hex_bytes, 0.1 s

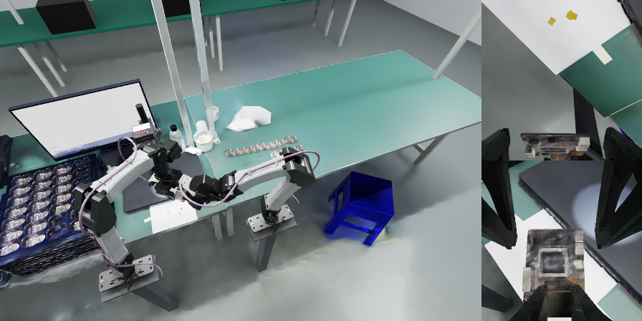R -222 844 488, -76 59 27, 33 0 94, 14. L -266 836 502, 16 98 -7, 34 2 94, 54. Camera 1021, 0 78 62, 100 0 0

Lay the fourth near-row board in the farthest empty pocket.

800800800800800800EC47F67F98058067FB7FD697
